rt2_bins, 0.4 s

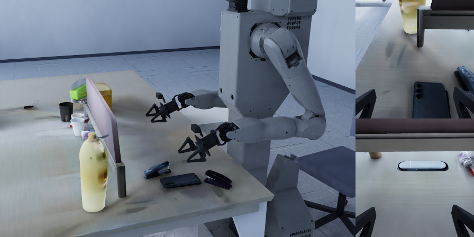R 448 -249 156, 93 1 -35, 1 -100 -1, 89. L 443 236 149, 93 2 -38, 2 -100 0, 89. Camera 1019 1694 887, -33 -88 -34, -94 35 0

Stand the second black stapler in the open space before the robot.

0 128 128 128 128 128 128 4 138 76 115 119 136 141 3
